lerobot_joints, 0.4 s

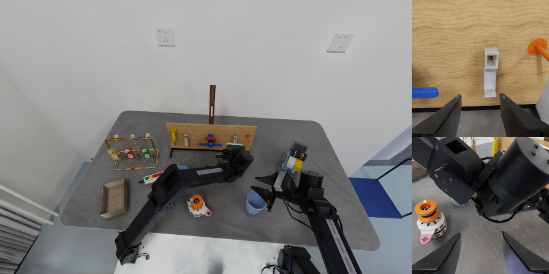R joints -3 47 38 -31 -57 -36, 232 -171 223, 45 80 -38, 87 -49 -1, 39. L joints -53 133 101 2 -50 -23, 461 -102 141, 94 0 -34, 0 -100 0, 38. Camera -101 2 845, 67 4 -75, 7 -100 1
{"right_j1.pos": -3.4, "right_j2.pos": 47.4, "right_j3.pos": 38.4, "right_j4.pos": -30.9, "right_j5.pos": -56.9, "right_j6.pos": -36.2, "right_grip.pos": 43, "left_j1.pos": -53.2, "left_j2.pos": 132.6, "left_j3.pos": 101.2, "left_j4.pos": 2.3, "left_j5.pos": -50.0, "left_j6.pos": -23.3, "left_grip.pos": 42}

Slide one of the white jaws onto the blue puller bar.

{"right_j1.pos": -3.4, "right_j2.pos": 47.4, "right_j3.pos": 38.4, "right_j4.pos": -30.9, "right_j5.pos": -56.9, "right_j6.pos": -36.2, "right_grip.pos": 42, "left_j1.pos": -53.4, "left_j2.pos": 136.9, "left_j3.pos": 105.9, "left_j4.pos": 2.9, "left_j5.pos": -50.9, "left_j6.pos": -22.7, "left_grip.pos": 42}
